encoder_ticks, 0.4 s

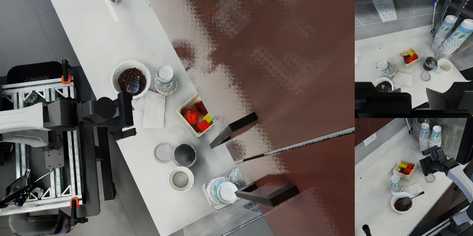R joints -1 72 76 -46 0 0, 332 -3 248, 74 0 -67, 0 -100 0, 73. Camera 444 -199 1246, 3 19 -98, 99 -12 1
2041,2872,2917,1525,2043,2044,73

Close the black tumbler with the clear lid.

2011,2915,2901,1533,2006,1884,22
